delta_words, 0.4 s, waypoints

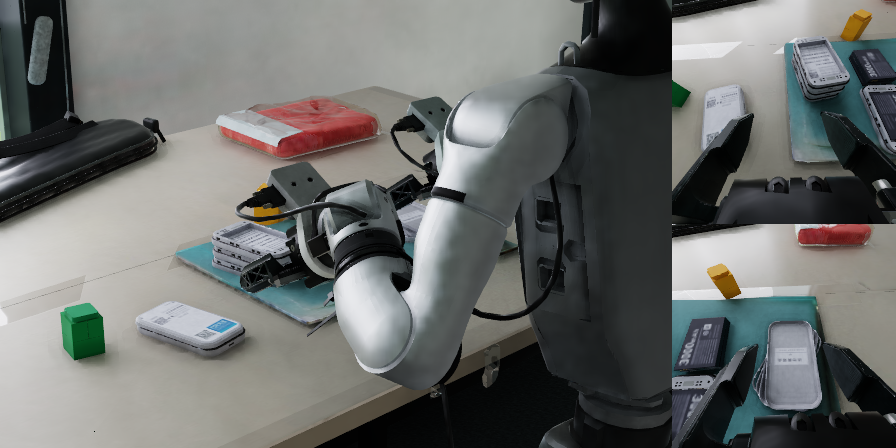R 92 505 1373, -53 59 61, 76 1 65, 72. L -57 499 1133, -54 56 63, 76 0 65, 74. Camera 550, 0 37 93, 100 0 0

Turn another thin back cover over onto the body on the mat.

R right 1 down 17 away 2 cw 1 tipright 1 L right 0 tipaway 0 open 1
